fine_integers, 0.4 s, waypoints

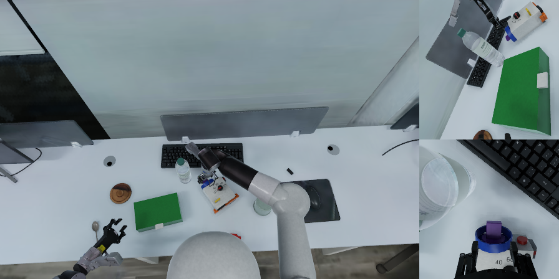R 503 17 103, 10 8 -99, 55 -83 -1, 49. L 295 385 146, 80 -44 -42, -59 -38 -72, 32. Camera 55 -5 1252, 50 0 -87, -4 -100 -2
50258,1750,10319,-29570,-8923,-1774,4900,29471,38526,14637,-18851,16085,-15528,3204

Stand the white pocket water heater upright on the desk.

50584,1697,10513,-29653,-8959,-1827,4816,28082,34191,12276,-17500,17091,-15333,3154
